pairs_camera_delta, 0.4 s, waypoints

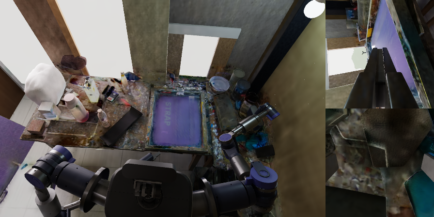R 669 123 1482, 8 45 89, 16 87 -46, 90. L -28 300 1271, 68 -39 63, -24 69 69, 0. Camera 1371, 2 -53 -85

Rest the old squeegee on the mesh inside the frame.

R: position x=-2 y=+8 z=+5 rotation rx=-1.3 ry=+4.0 rz=+7.5 | L: position x=-1 y=+2 z=+4 rotation rx=-0.7 ry=+0.1 rz=+0.1
